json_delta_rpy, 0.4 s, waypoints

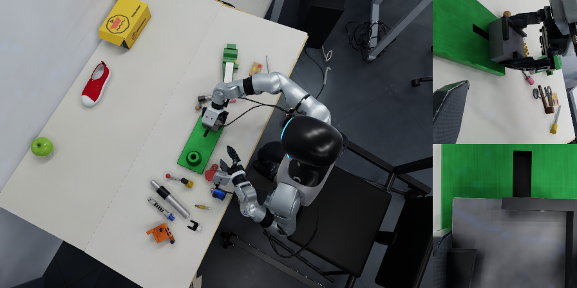R 341 -36 29, -3 48 -88, 100 7 1, 64. L 227 68 110, 77 -56 -31, -3 -51 86, 80. Camera 156 274 1159, 11 -21 -97, -88 -47 0

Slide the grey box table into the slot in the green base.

{"right": {"position": {"x": -2.0, "y": 17.8, "z": 2.9}, "rotation": {"roll": 1.0, "pitch": 0.4, "yaw": -0.3}, "grip": 0.29}, "left": {"position": {"x": 0.0, "y": 0.1, "z": -0.1}}}
